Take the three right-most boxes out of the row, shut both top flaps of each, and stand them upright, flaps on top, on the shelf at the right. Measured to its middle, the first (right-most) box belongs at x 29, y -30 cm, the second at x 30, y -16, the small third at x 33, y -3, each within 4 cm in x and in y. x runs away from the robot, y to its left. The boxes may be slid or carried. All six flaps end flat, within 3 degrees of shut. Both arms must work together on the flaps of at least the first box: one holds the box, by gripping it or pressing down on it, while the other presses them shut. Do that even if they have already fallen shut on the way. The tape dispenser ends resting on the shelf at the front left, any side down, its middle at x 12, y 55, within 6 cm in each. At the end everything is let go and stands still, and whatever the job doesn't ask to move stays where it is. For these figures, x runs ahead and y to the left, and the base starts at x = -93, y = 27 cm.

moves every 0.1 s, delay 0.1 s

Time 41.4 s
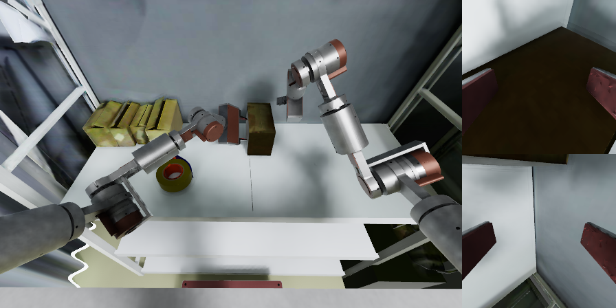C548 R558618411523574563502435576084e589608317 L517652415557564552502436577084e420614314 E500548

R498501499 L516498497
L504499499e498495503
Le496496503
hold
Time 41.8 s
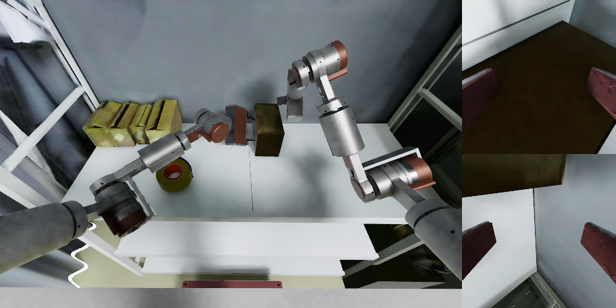C548 R558618411523574563502435576084e586610316 L523651413560562550502436577084e423612314 E500548

hold
hold
L490495499
L480492498
L465486497
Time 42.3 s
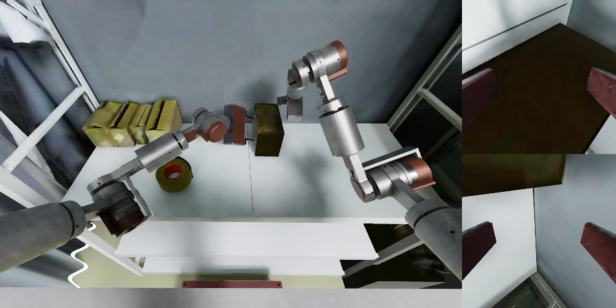C548 R558618411523574563502435576084e586610316 L521650413560562551502436576084e421612314 E500548

Re488504495 L453480495e453504503
R488501502e477502494 L446475498501495506500e457499504
R475503502 L440471501502491511500
R459504504 L442466501502491511500
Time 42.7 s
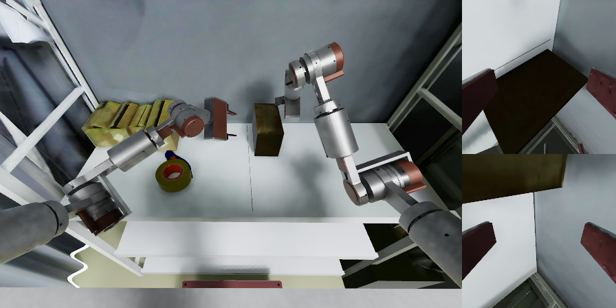C548 R556618411523574563502435576084e581611314 L503642412556564552501436577084e404615315 E500548

R446504506500499500500 L441468502502490512500
R439504506499498500500 L440470503502490512500
R437504506 L438474504502490512500e483491503
R449508505500498500500e446483481 L451482504502500515470e486487505
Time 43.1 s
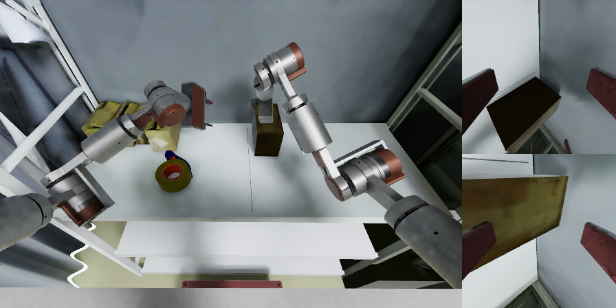C548 R533621414522575562502436577084e564604313 L474627413533571562502434575084e392608319 E500548

R457511503 L464490504501509519470
R477521504 L469492505502512521488
R489528504 L472493504501513521500
R499533504 L471494504501513521500
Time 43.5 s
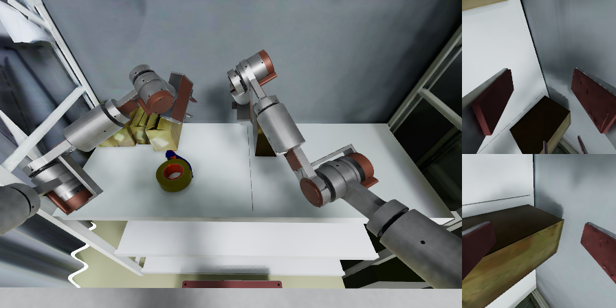C548 R518627416521575563500435576084e549599307 L459623414520577561531436570054e386600322 E500548

R503537503 L471494505501514521500e496488503
R505536501 L471498505501513521500e499495501
R506532500 L473499505501513520500
R512524499 L471499506501514521500
